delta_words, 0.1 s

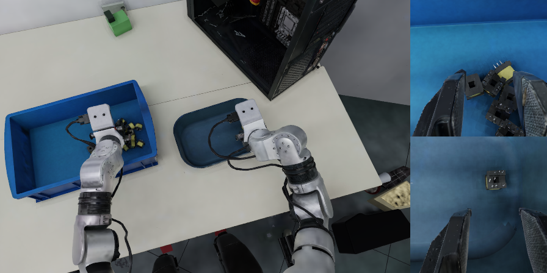R 117 698 288, -6 85 53, 94 -14 32, 32. L -249 698 309, -21 63 75, 96 0 27, 32. Camera 761, 0 93 37, 100 0 0

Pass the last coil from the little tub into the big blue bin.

R right 1 down 9 away 17 tipnear 5 open 1 L tipaway 0 open 1
